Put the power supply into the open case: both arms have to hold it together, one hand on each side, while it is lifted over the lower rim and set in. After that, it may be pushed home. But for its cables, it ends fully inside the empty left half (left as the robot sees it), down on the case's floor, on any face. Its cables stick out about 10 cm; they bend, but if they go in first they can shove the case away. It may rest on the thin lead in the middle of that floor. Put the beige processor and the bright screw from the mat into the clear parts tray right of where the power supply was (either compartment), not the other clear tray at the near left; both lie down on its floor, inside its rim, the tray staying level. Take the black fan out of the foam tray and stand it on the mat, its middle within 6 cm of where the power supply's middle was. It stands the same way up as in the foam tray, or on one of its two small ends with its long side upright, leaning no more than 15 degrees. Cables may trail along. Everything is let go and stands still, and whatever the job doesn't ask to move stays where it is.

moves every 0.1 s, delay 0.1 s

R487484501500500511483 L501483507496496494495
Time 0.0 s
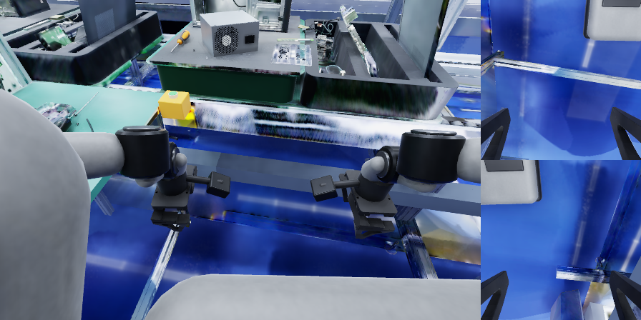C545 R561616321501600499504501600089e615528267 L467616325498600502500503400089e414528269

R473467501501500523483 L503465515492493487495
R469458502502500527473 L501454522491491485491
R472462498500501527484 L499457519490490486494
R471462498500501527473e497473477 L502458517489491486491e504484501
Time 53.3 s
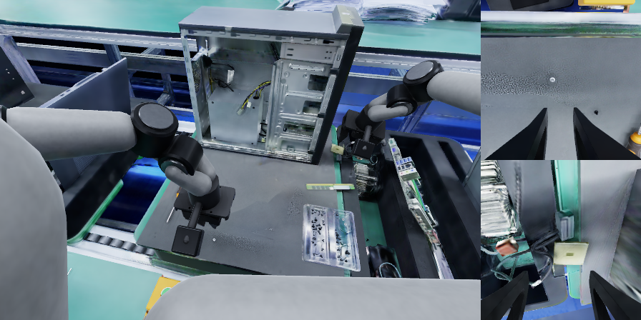C545 R583617383493596528406484531053e595535295 L486615315500600501402499521023e420525275

R493505504 L502505494
R494505503 L502504494
R495505504 L502504495
R495505504 L501504495
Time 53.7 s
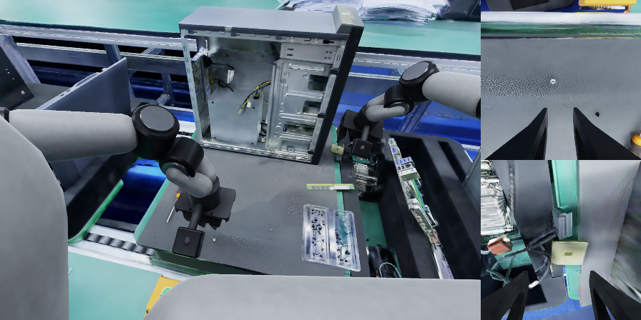C545 R582618385493596528406484531053e593537297 L486616315500600501402499521023e420526276

R493506503 L501505494
R493505503 L501505495
R494505504 L501505494
R495505504 L501505495
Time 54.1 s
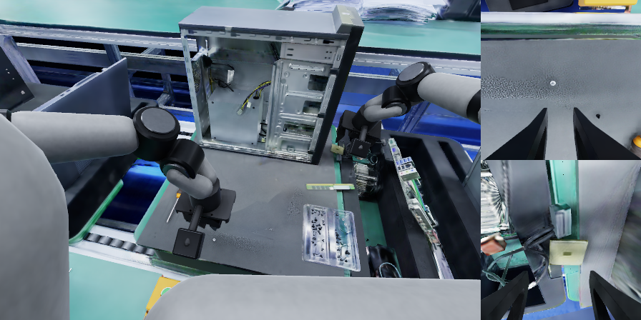C545 R582619387493596528406484531053e591538298 L486617315499600502402499522023e420526276

R494505502 L501504495
R493504500 L501503495
R494502500 L501502495
R496502500 L501502495
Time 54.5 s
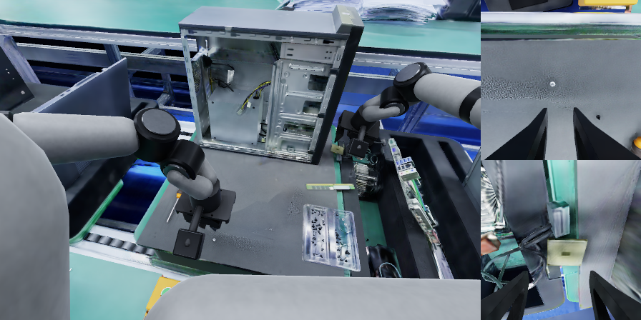C545 R582620388493596528406484531053e589539299 L486617315499600502402499522023e421527276

R496501500 L501503495
R496502500 L501502496
R496502499 L501500498
R497501499
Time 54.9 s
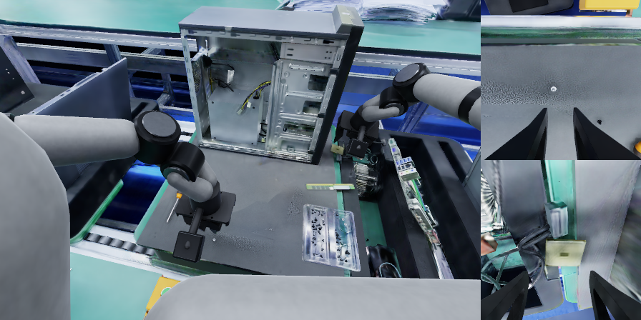C545 R581620388492596528406484531053e589539300 L486618314499600500402499522023e421527276

hold
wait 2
L502506498
L503514498
L504518496
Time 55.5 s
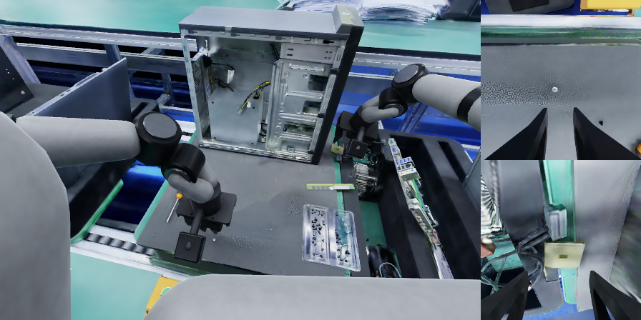C545 R581621388492596528406484530053e589539300 L487619314500600501402499521023e421528276

L503518496
L503512498
L501509499
L500506500
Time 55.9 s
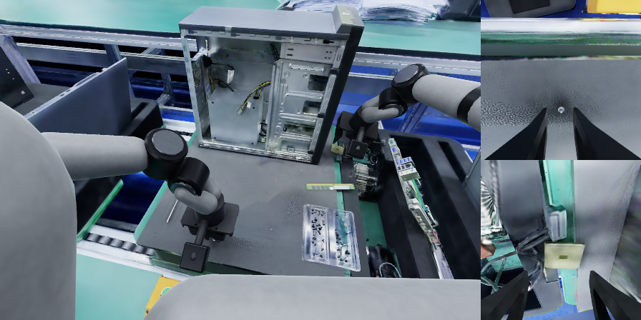C545 R581621388492596527406484530053e589539300 L488626312500600500402500522023e421532278

L499506500
L499503500500500500493
L500501500501500500493
L498501500
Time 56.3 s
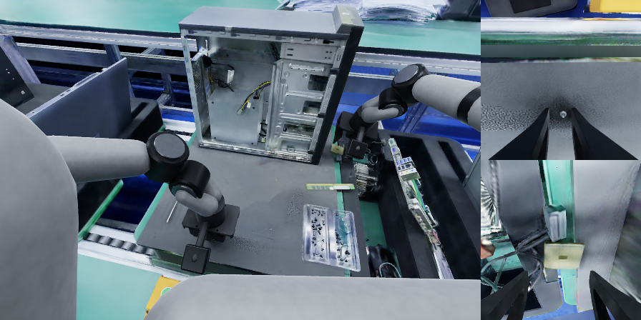C545 R581621388492596527406484530053e589539300 L488627312500600500402500522018e421533278

L498501500
L498501500
L498501500
L498501500500499501485
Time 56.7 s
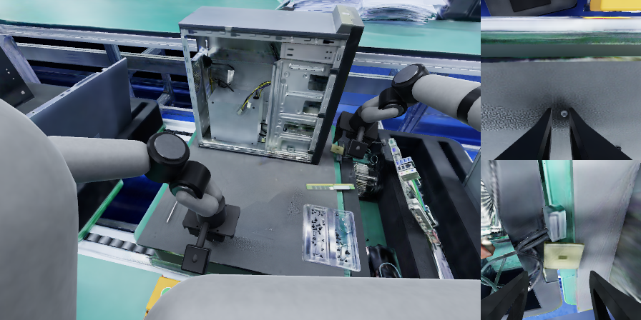C545 R581621388492596527406484530053e589539300 L488627312500600501402500522015e421533278

L499501500500499501485
L497501500
L497501500
L496501500
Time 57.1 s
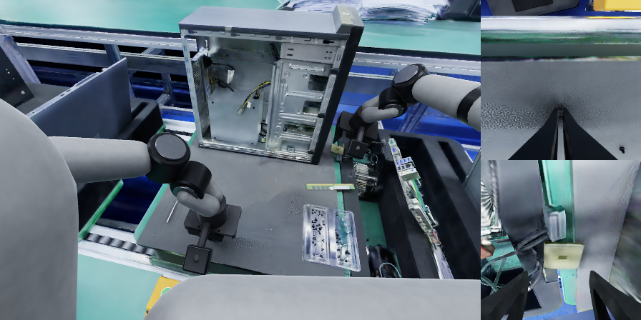C545 R581621388492596527406484530053e589539300 L489627312501600501402501522004e421532278

L497484500
L498468500
L513465499500501498497
L527470501501501496497
L527479501500501496497
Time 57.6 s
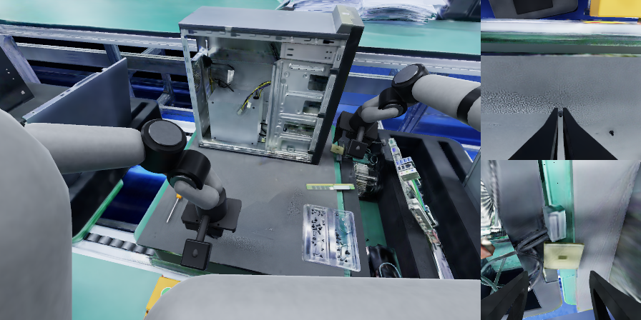C545 R581621388492596527406484530053e589539300 L490619311501600499402501520004e421529277

L532486500500501495497
L536491500500501494497
L542492499500501494497
L527493499500501496497
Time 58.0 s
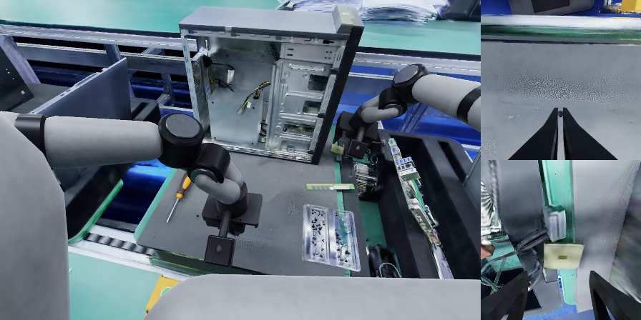C545 R581621388492596527406484530053e589539300 L502616310507600498402507520004e424530281

L527494498500501496497
L533493499500500495497
L542492497499501493497
L527493498499501496497
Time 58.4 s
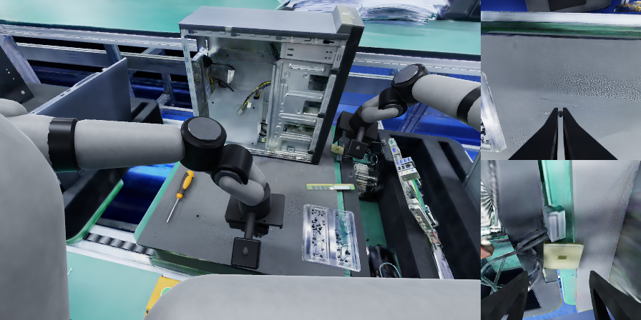C545 R581621388492596527406484530053e589539300 L514615309513599497403514520004e427535286

L525494499500501496497
L531494500500500495497
L540493499499500494497e519510517
L527493499500501496497e513504512
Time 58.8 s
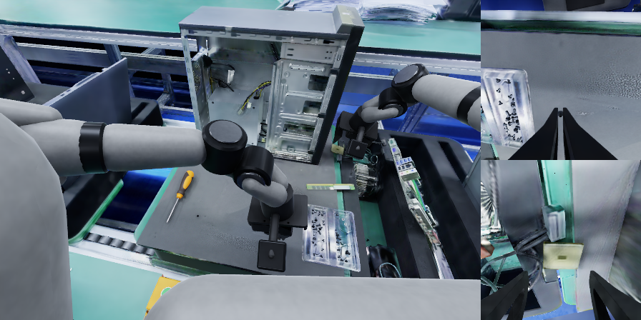C545 R581621388492596527406484530053e589539300 L526614307519598496404520520004e432539291

L526494498500501496497
L532496496499501495497
L539496495499501494497
L525496496499501496497
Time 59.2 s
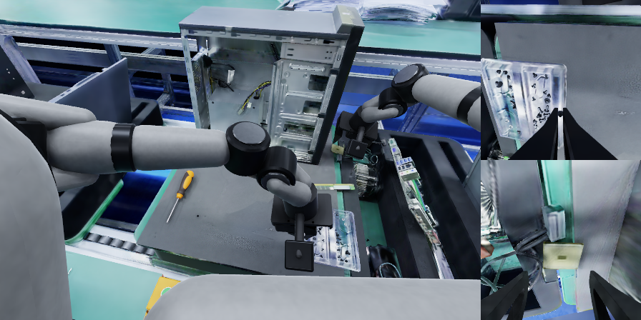C545 R581621388492596527406484530053e589539300 L537613307525597495405525520004e438543296

L514505499500501497497
L509513501
L509516500
L509511496
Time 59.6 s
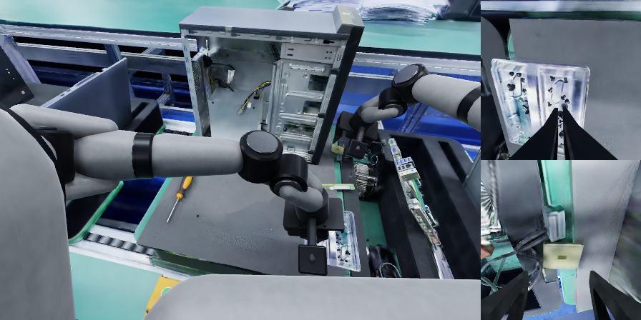C545 R581621388492596527406484530053e589539300 L542617307527596495406527520004e442548298

L506508498
L503507499
L502505499
L503503500
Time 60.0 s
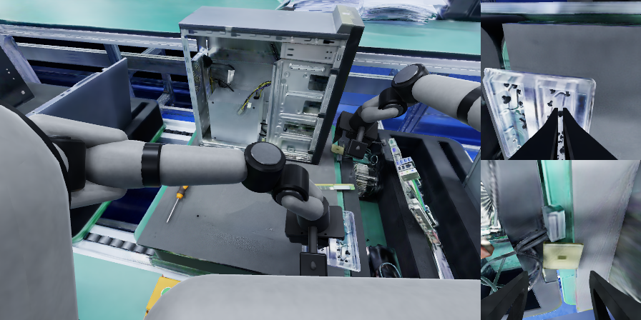C545 R581621388492596527406484530053e589539300 L543622306527596494406528520004e443551298

L503501499
L502502499
L502502499
L502503499
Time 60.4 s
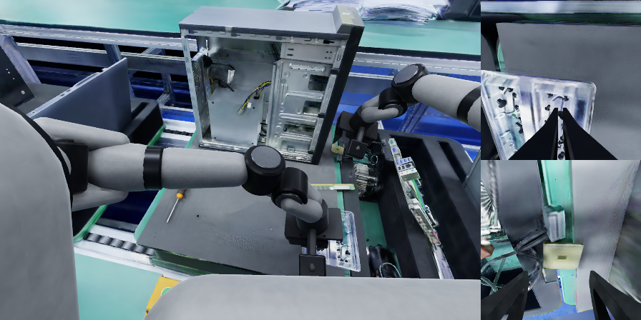C545 R581621388492596527406484530053e589539300 L543624306527596495406528520004e443552298

L503501498
L503498499
L503497499
L503497500
